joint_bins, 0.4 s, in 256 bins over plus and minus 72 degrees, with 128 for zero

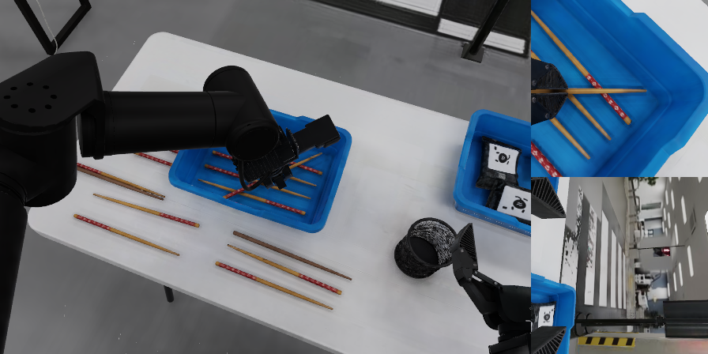R joints 19 -8 -2 -124 -11 14 13, 503 -184 225, 95 30 -5, 30 -95 -5, 107. L joints -80 33 -101 -80 91 56 27, 540 193 30, 36 4 -93, -61 -75 -27, 6. Camera 136 43 835, 42 18 -89, 40 -92 0

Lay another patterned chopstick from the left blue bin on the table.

128 128 128 128 128 128 128 255 115 137 138 115 157 143 150 0
